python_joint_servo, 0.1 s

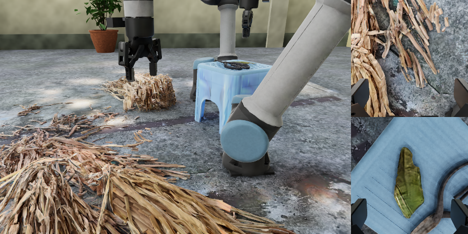R joints -95 -107 99 -82 -90 -70, -103 -11 380, 0 0 -100, 42 91 0, 85. L joints -205 -117 117 -89 -91 17, 323 381 299, -1 0 -100, -66 -75 1, 85. Camera 297 1131 455, -8 -93 -35, -100 9 0
right.servo_j([-1.656, -1.867, 1.729, -1.430, -1.571, -1.228])
right.gripper.move(0.085)
left.servo_j([-3.572, -2.048, 2.046, -1.560, -1.580, 0.290])
left.gripper.move(0.085)

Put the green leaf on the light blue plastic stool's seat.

finish()
